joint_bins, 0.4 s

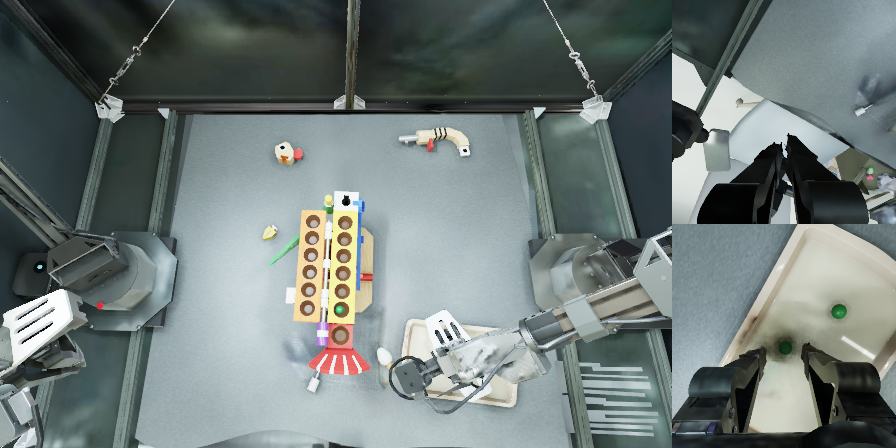R joints 24 12 29 1 62 0, -129 -204 24, 10 -21 -97, -91 -42 0, 31. L joints -56 -39 19 1 92 -2, -157 356 315, -25 -18 -95, 57 -82 0, 0. Camera -146 29 828, 32 1 -95, 1 -100 0

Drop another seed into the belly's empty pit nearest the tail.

128 129 128 128 127 128 132 128 128 128 128 128 128 0
